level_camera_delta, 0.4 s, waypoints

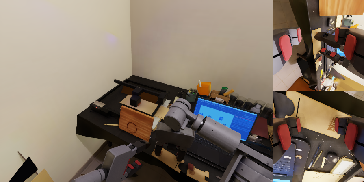R 189 781 449, 2 99 13, -96 -1 26, 106. L 26 706 410, 55 57 61, 38 -82 43, 106. Base. Camera 802, -1 56 83, 100 1 0

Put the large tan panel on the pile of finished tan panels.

R497501495499496500500 L500500500500500500500 B500500500
